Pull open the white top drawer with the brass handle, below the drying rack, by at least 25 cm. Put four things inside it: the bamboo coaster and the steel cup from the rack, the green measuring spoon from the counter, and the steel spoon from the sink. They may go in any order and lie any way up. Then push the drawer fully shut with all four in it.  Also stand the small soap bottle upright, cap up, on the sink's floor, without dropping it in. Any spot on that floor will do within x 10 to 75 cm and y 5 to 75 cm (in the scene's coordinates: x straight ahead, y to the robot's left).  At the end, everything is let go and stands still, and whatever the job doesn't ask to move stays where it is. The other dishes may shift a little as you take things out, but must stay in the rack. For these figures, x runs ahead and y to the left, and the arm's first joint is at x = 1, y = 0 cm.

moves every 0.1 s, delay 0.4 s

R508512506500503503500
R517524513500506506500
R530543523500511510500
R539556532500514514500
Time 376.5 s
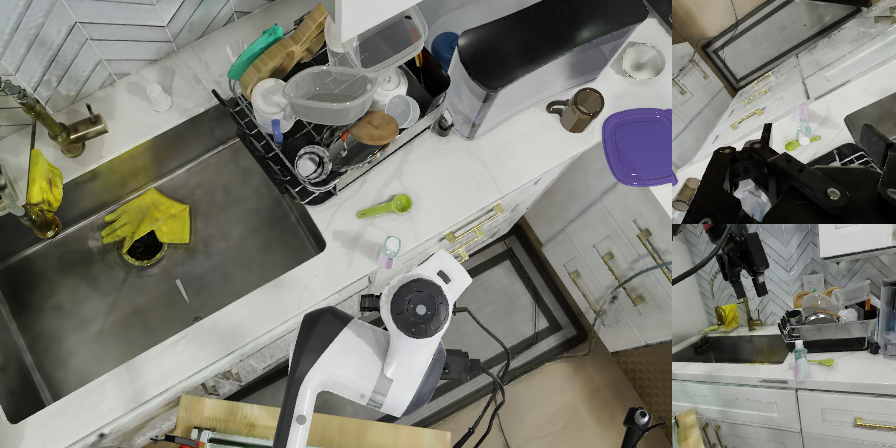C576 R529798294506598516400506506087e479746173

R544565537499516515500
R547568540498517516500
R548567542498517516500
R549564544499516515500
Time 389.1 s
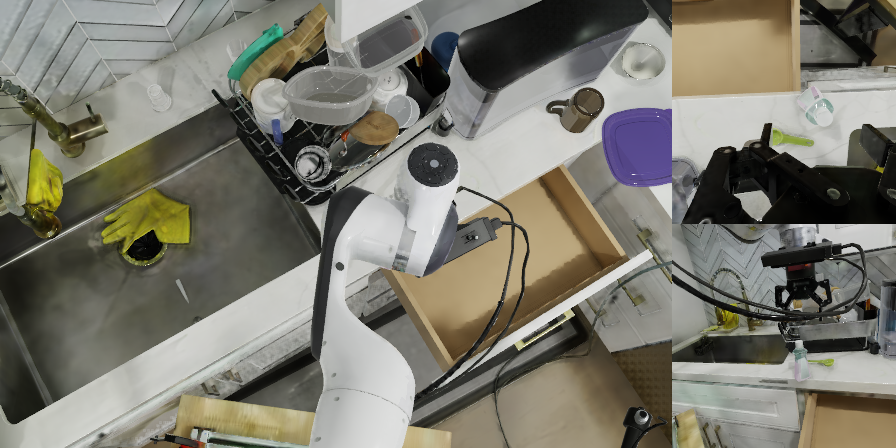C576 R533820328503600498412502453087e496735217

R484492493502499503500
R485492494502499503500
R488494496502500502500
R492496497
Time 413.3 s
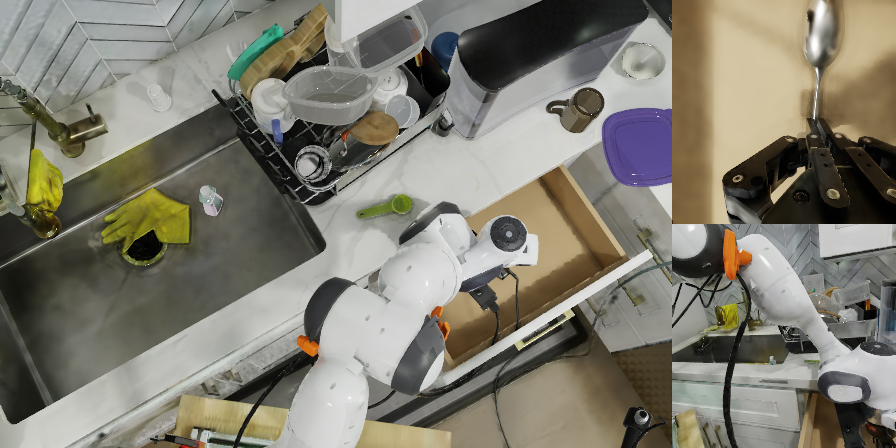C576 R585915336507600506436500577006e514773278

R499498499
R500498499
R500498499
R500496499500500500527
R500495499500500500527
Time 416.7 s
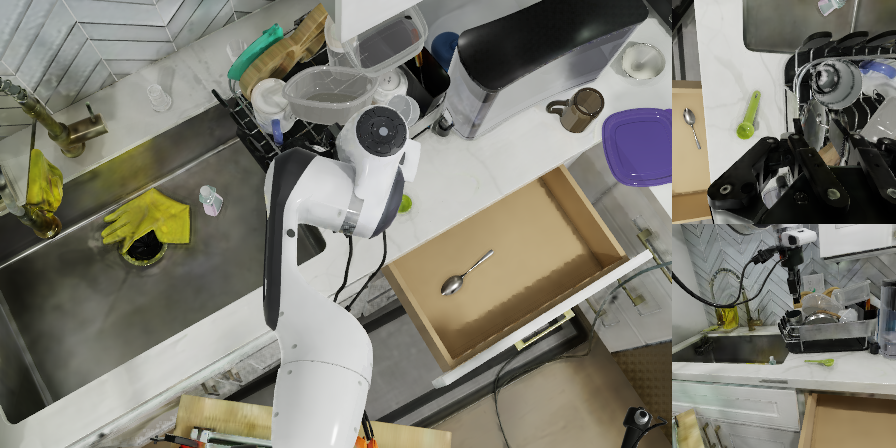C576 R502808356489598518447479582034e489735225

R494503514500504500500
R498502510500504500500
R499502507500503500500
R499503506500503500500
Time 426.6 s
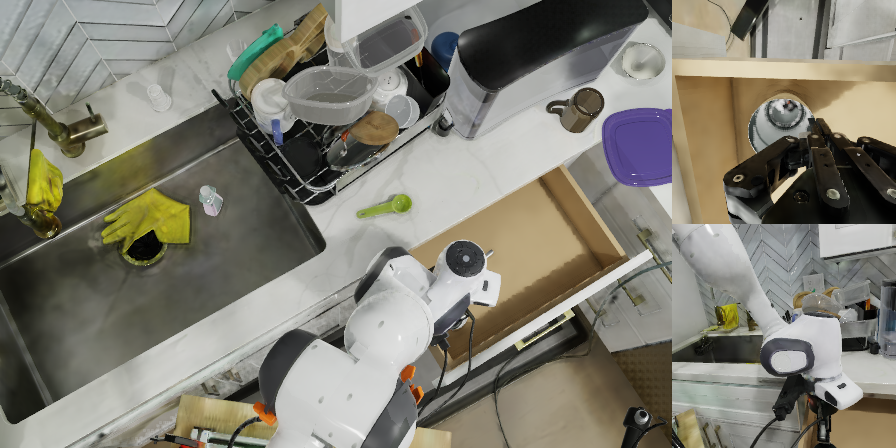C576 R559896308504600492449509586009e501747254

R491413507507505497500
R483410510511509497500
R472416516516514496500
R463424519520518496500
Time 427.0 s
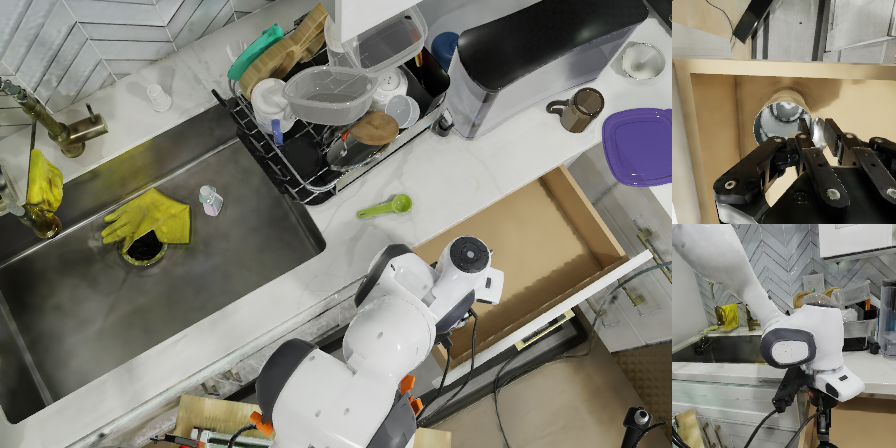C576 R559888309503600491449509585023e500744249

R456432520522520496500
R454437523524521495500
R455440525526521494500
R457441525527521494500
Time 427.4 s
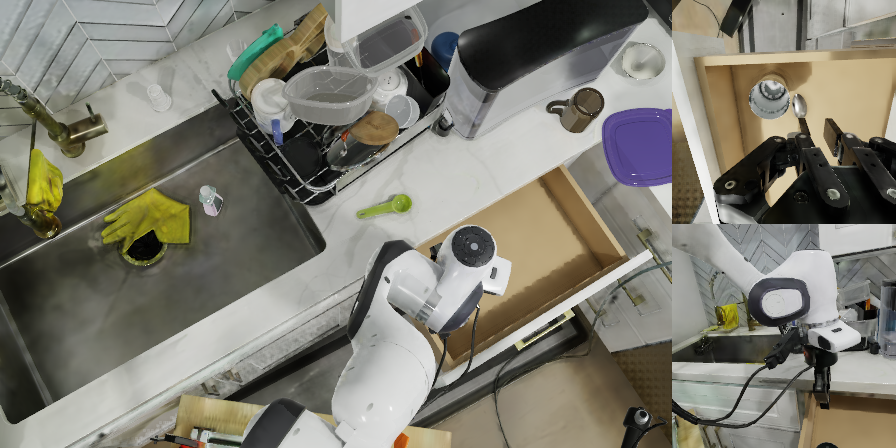C576 R556863315505600502457500590023e496737229

R460442525527522494500
R461441525527522494500
R461444528527522494500
R459447532527522494500
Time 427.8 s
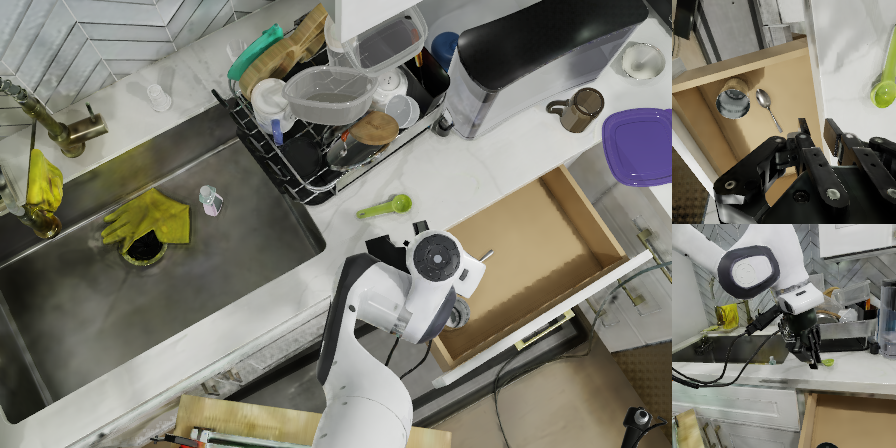C576 R543844324511597522476481595023e491735211

R457455540526521495500
R456462547525521495500
R456474554523518496500
R458482560522517496500
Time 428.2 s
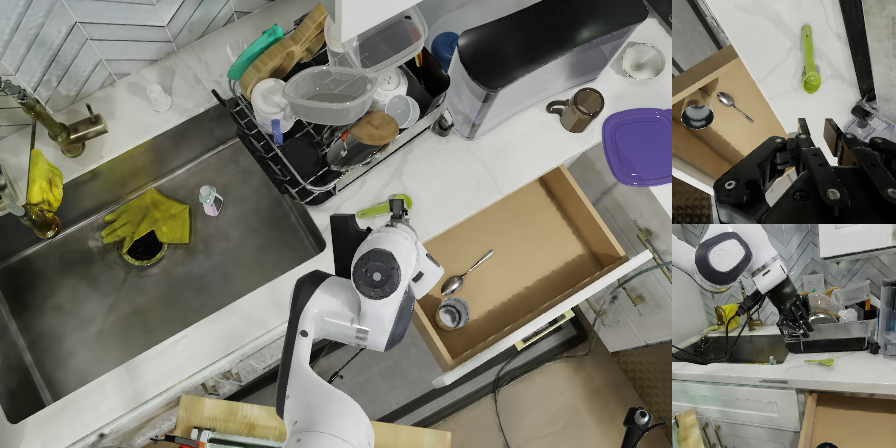C576 R531826334523588542495458591023e482736201

R462490562519513498500
R465496563517511499500
R472497554513507501500
R477496545511505501500
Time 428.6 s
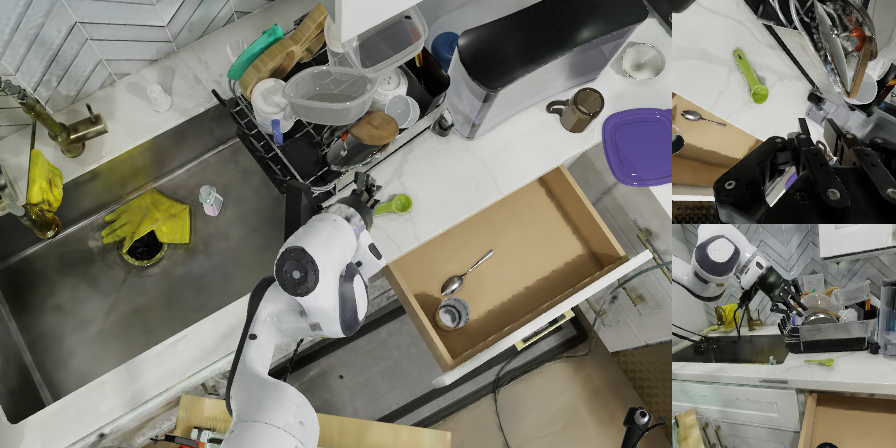C576 R517816347538575555509438578023e468737205

R485494530508502501500
R490494520506500501500
R493494512505499501500
R494495509504498501500
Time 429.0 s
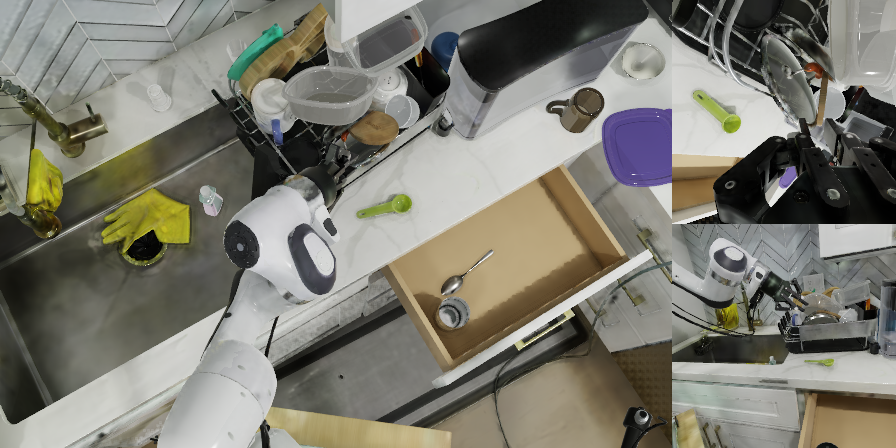C576 R507816362547566558516428568023e457739217

R494496507504498501500
R493497507503498501500
R494498506503498501500
R495498505502498501500
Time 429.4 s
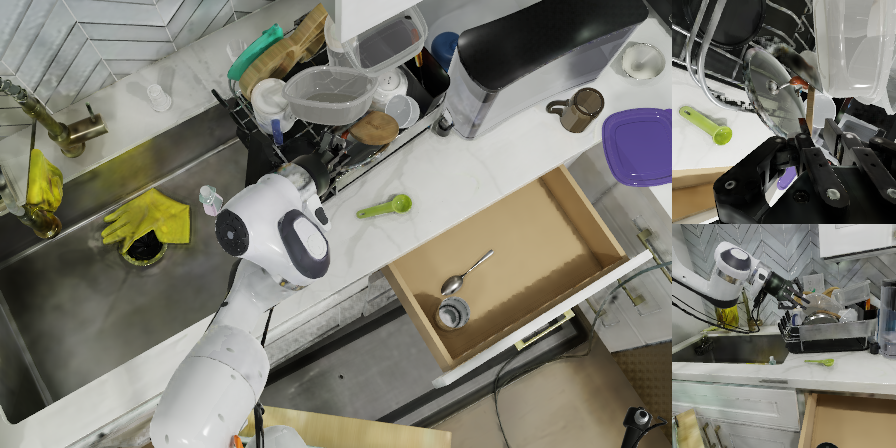C576 R506815366549564559518426565023e456740222

R498499503
hold
hold
hold
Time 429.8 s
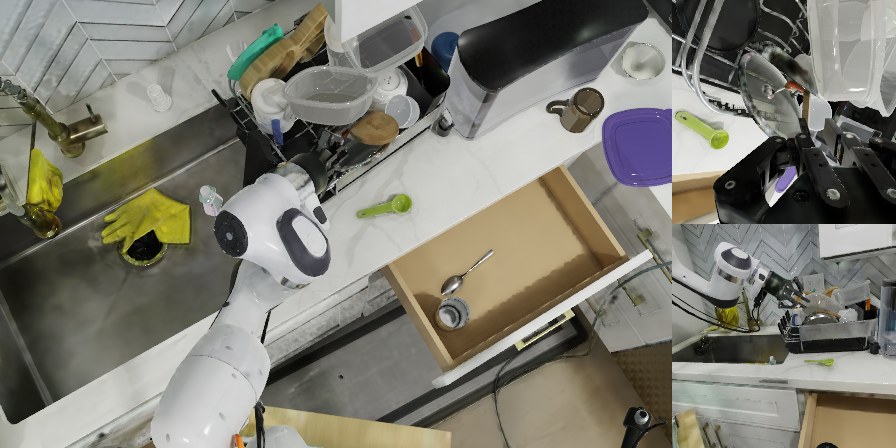C576 R504814368548563562518425563023e456740222

hold
hold
R506507506
R511515513
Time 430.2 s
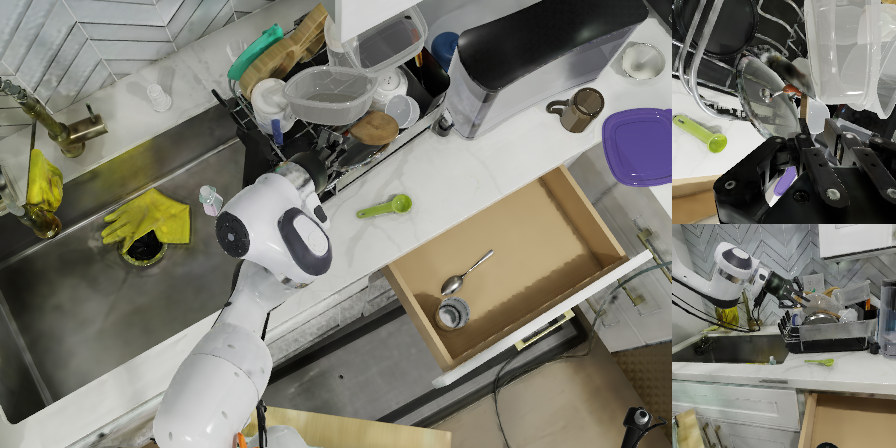C576 R504814369547563562518424563023e456740223

R514520518
R515521520
R512516518e497507528
R509511515e494508523
R506509512
R506507510
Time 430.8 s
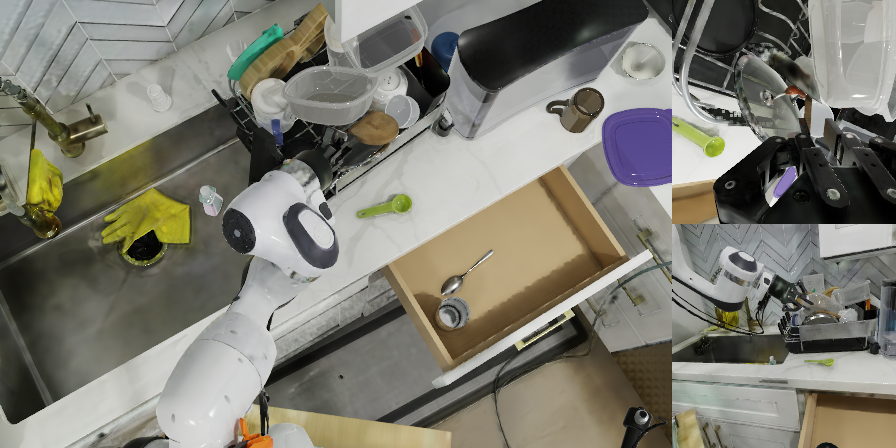C576 R507819371548562562517424563023e456741228

R504504506
R503501503
R502500501
hold
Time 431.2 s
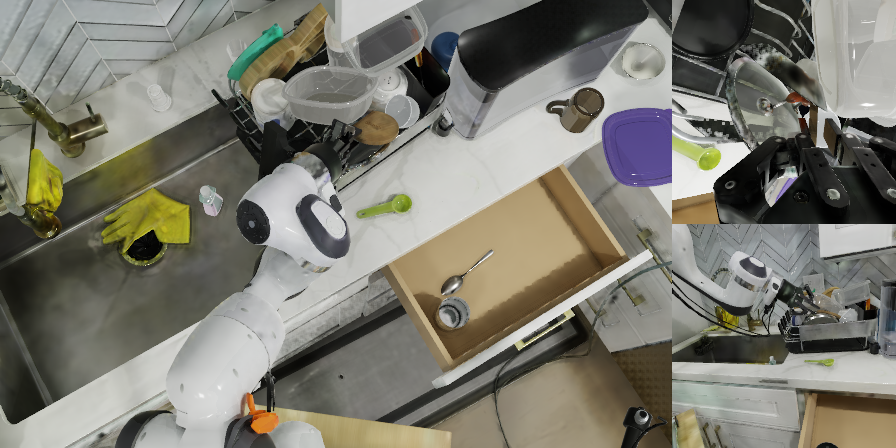C576 R510823376546563562518424563023e457742235

hold
hold
hold
hold
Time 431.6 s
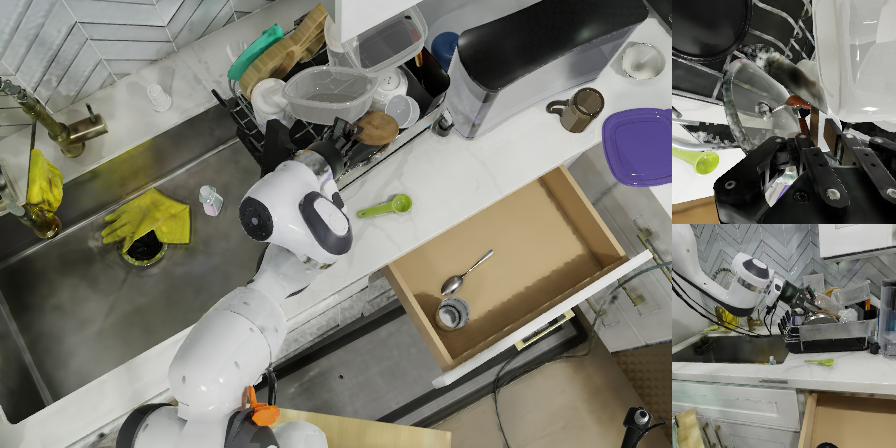C576 R511824377546563562518424563023e457743237

hold
hold
R500502499
R500502499
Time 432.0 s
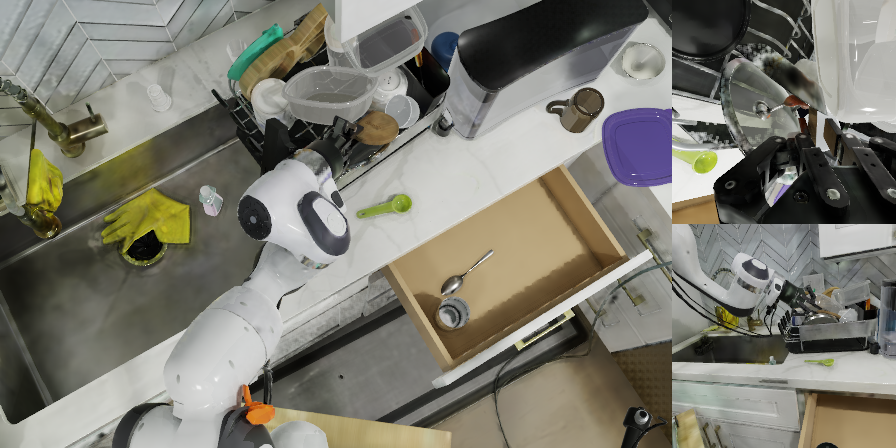C576 R511823378547562562517424563023e456743237

R500502499
R499502499
hold
hold
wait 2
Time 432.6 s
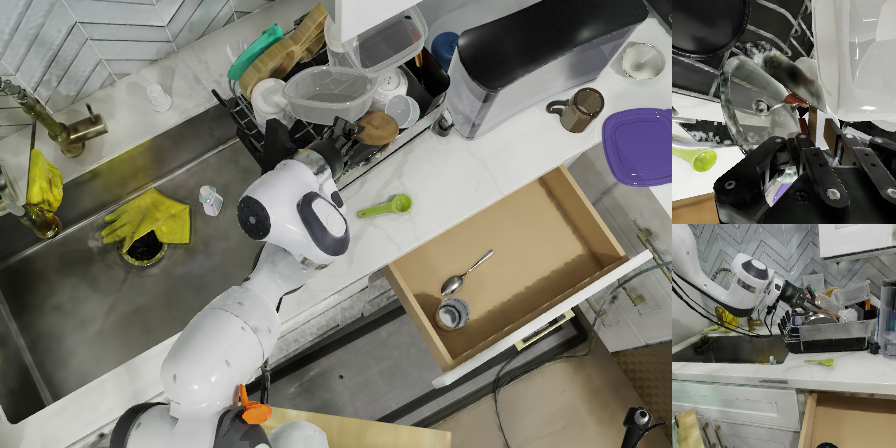C576 R511823377548562562517424563023e455744237

R500500501500500501477
R500501501500500501477
R500501501500500501479
R500501501500500501488
R504496495500500501490
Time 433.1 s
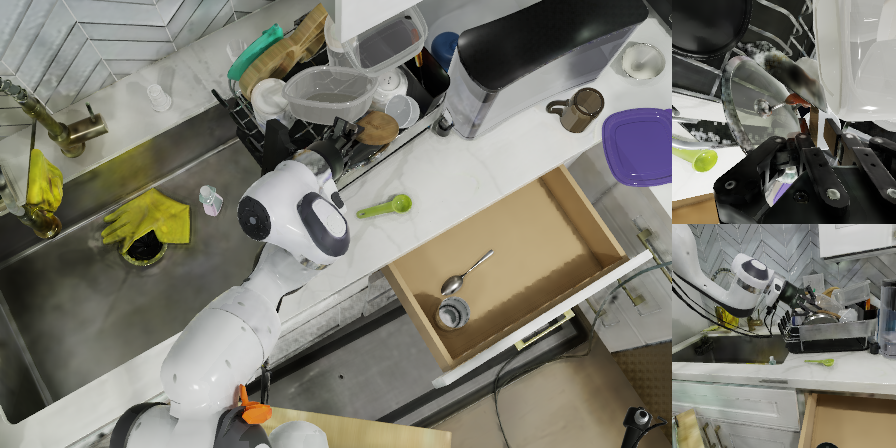C576 R511824377547562562517424563022e455744237

R508491490500500501490
R511486484500500501490
R513485480e507492478
R514485475498500502491e513489472
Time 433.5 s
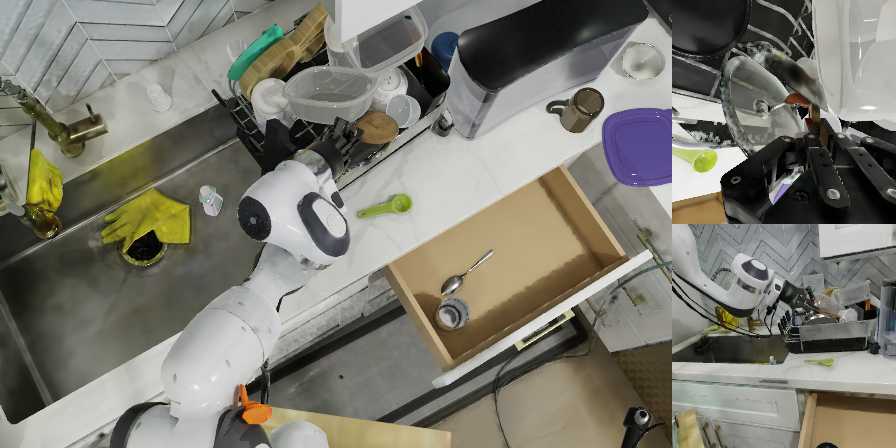C576 R511823377547562562517424563010e455743236

R514484472497500503491
R515482467493500505491
R513490469491500507491
R515493463487499510491
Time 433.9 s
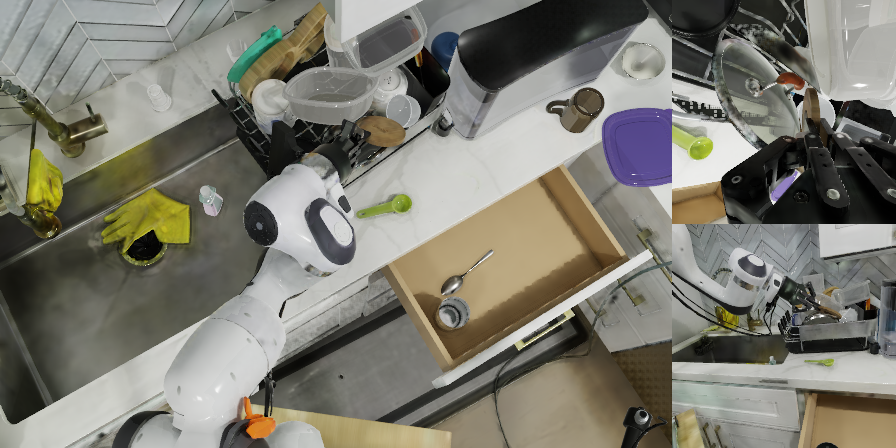C576 R515819374547562563518424562009e456742233

R510500471489499509491
R515500461486498511491
R520500451482498514491
R529510440480498515491
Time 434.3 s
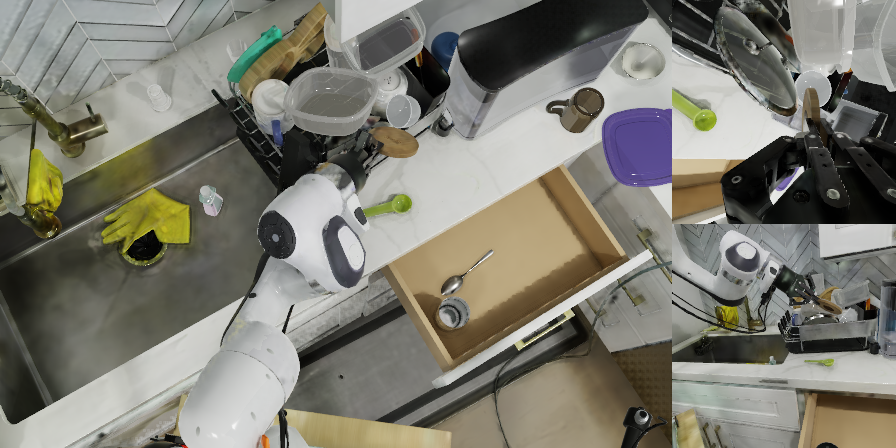C576 R520812365545566560521427565009e462738222

R534517435481498515491
R537530436483498514491
R537541437484498514491
R540549443485499513491
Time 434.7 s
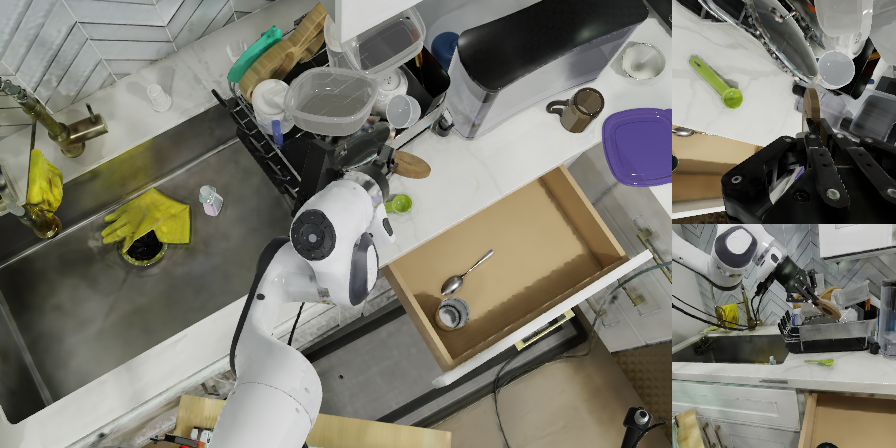C576 R527811354535578551528439574009e470736214

R543552448487499512491
R549554464491501509491
R556555476493502507491
R563553495498504504491
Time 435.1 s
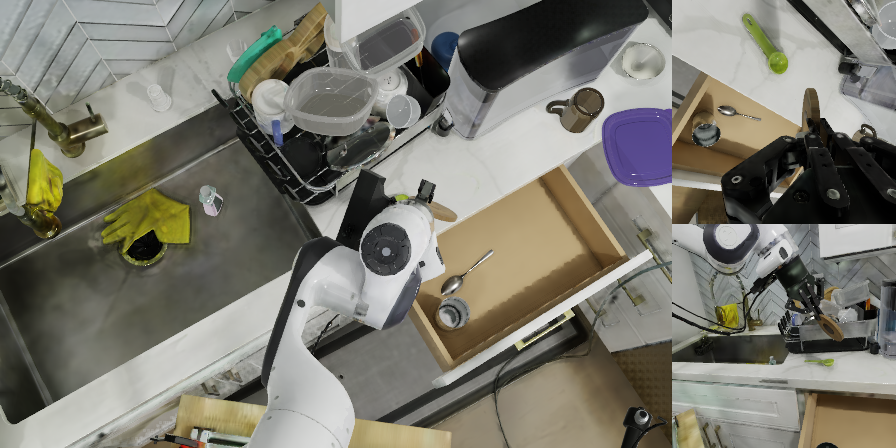C576 R541819336523590538535456583009e476735208

R569550510501506500491
R574547524504507498491
R576545533506508496491
R577545537507508496491
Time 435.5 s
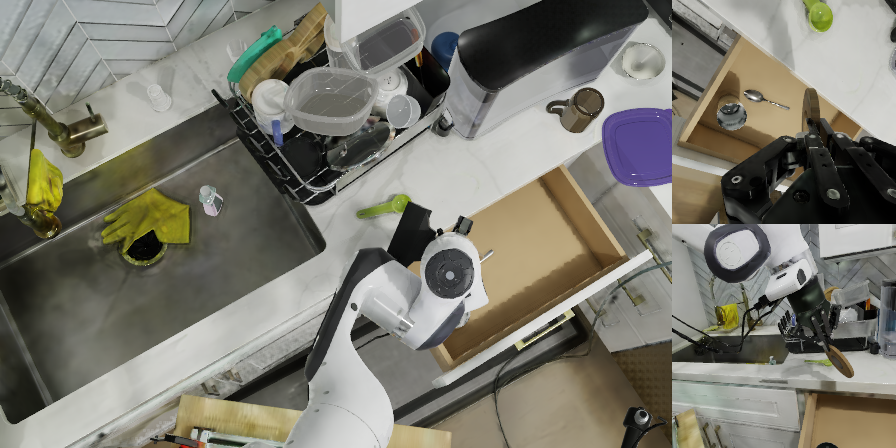C576 R557834324516594530540466585009e483735213

R578545538507508495491
R576547538506507495491
R574549539506507495491
R561557537506505496491
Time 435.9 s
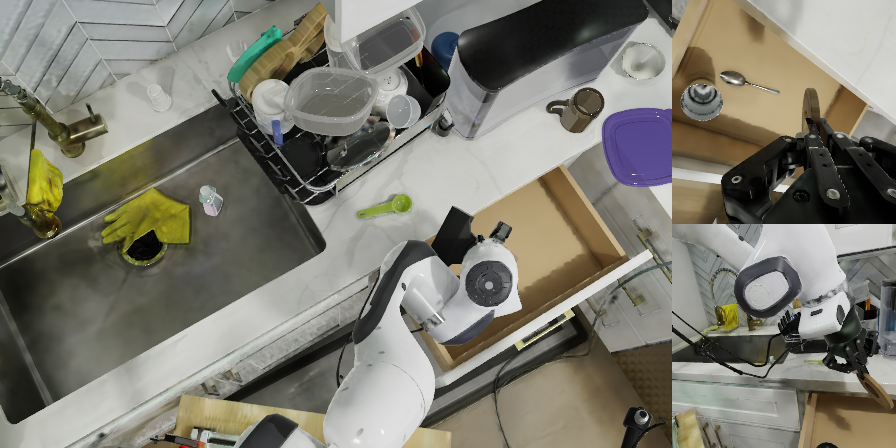C576 R577847328521591535546459579009e495737228

R551564534505504497491
R535571528504502499491e554552540
R524574524e550553533
R515568522
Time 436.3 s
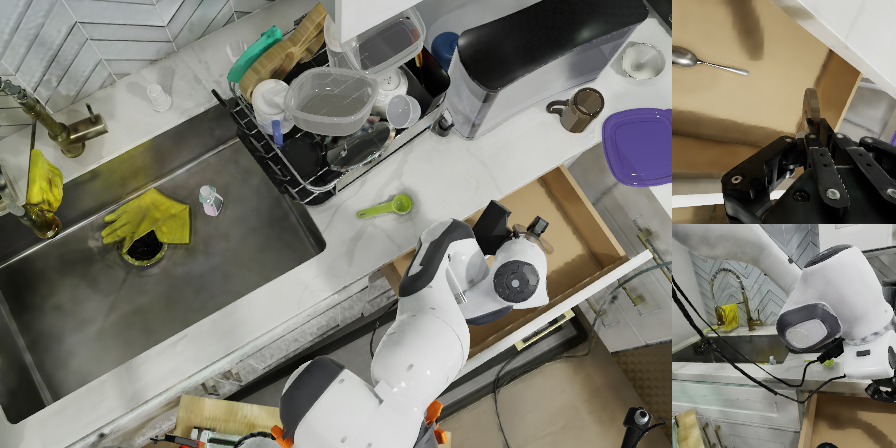C576 R598860336530587539550451571009e509745246

R511560520
R509545517
R507533515
R506523513
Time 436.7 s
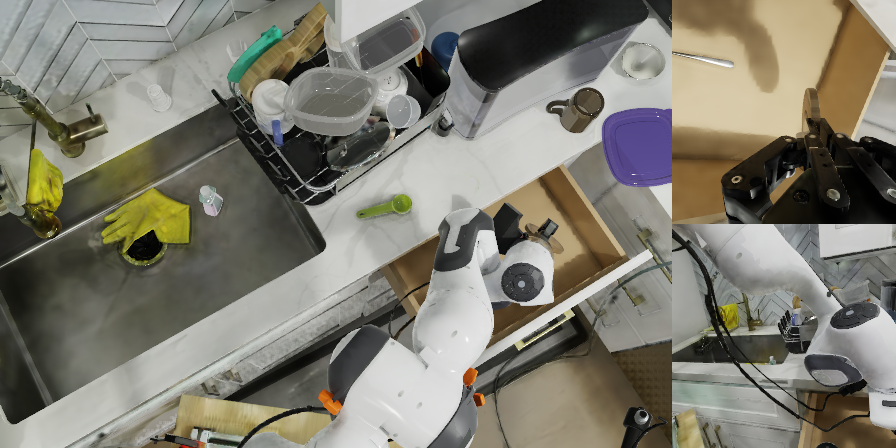C576 R608884341532586540552448568009e525759257

R504517513
R502510512
R502505511
R501502510
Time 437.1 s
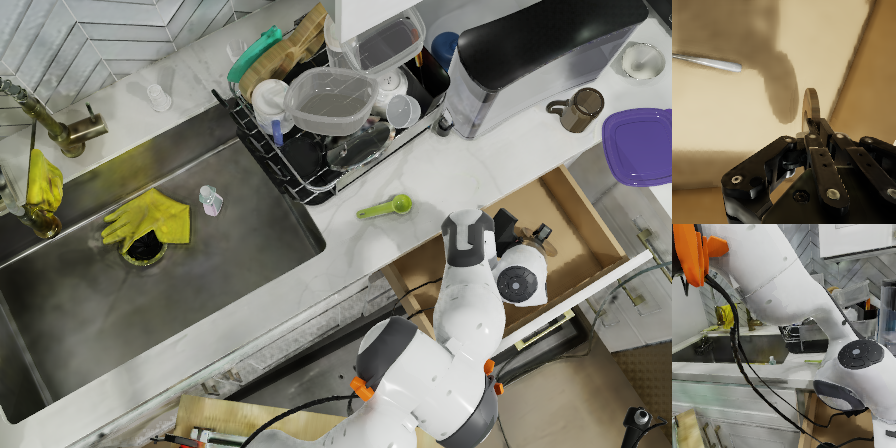C576 R609896342532586540553448567009e533768260

R501500509
R500500508
R500500508
R500501507
